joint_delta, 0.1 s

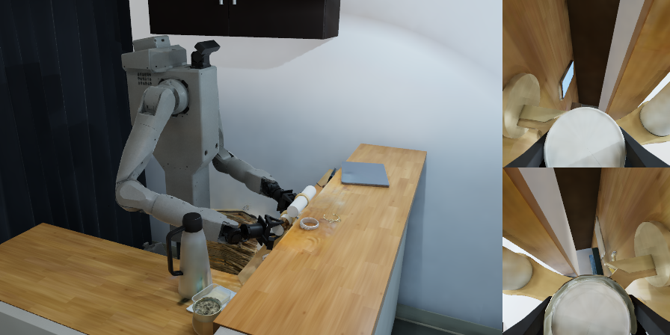R joints 4 -41 10 86 -129 -41 5, 580 -304 117, 69 71 -12, -19 1 -98, 59. L joints 6 10 -35 -90 107 6 -6, 592 -110 116, 76 -64 -13, 16 -1 99, 49. Torso joints -65. Base. Head 0 40. Camera 1034 -1834 960, -33 88 -34, 94 35 0

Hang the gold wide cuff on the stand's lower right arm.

R499504503504501506496493 L500500500500500500500496 B500500500
